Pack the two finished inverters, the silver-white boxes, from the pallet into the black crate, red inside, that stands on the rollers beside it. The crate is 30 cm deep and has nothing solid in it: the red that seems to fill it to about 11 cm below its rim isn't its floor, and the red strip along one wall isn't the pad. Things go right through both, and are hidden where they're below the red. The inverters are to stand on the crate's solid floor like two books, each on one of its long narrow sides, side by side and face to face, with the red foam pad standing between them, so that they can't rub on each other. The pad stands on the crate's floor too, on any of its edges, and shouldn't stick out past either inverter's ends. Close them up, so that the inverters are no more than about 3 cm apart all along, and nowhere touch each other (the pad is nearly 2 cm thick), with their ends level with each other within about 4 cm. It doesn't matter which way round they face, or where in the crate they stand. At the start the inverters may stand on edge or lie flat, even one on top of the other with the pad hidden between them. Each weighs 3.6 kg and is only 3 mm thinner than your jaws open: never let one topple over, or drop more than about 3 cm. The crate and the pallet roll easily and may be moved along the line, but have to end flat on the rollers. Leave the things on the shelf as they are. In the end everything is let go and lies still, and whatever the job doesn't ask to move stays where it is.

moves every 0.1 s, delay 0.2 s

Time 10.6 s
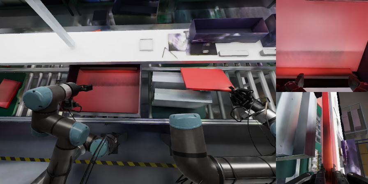C573 R630664304462538584503409542013 L409656308499588548400498501088

R508479504489500501490
R508478504488500501490
R507481504490500501490
R508481505489500500490
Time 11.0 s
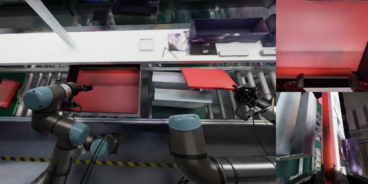C573 R631659305462544581504413549013 L409656308499588548400498501088

R509481505488500500490
R510481506487500500490
R511480507486500501490
R510482506488500501490
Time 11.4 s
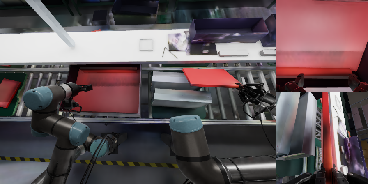C573 R633654306461551577504418557014 L409656308499588548400498501088

R510483507487500501490
R511483508487500500490
R512483509486500500490
R513483510485500500490
